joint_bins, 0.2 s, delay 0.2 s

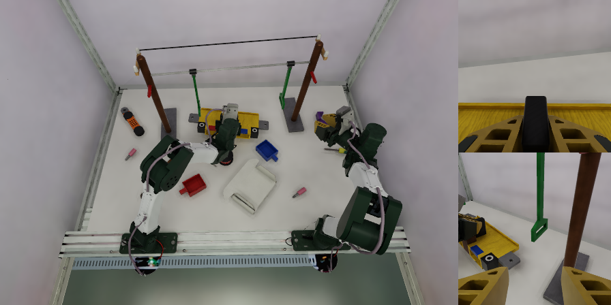R joints -24 73 36 25 -59 -10, 360 -312 229, 81 58 -11, 58 -81 -1, 37. L joints -41 123 71 34 -35 -6, 486 9 110, 96 -8 -25, -10 -99 -7, 16. Camera -172 10 950, 50 0 -87, -1 -100 -1

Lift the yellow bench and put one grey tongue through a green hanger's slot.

128 128 129 128 128 128 101 128 129 128 128 128 127 0
